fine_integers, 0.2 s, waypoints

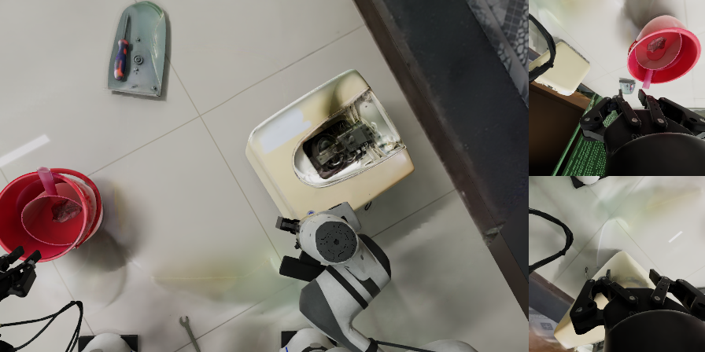R 405 -247 296, -3 0 -100, 26 96 -1, 87. L 366 361 400, 54 -35 -76, 20 94 -29, 40. Camera 500 -78 1336, 3 -7 -100, 0 -100 7
40476,-24741,29631,-4157,-30877,131,8676,36598,36147,39977,1381,24901,-4486,3980

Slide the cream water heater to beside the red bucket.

42060,-23600,29995,-4335,-31112,-178,8590,36593,36145,39978,1384,24904,-4485,4002
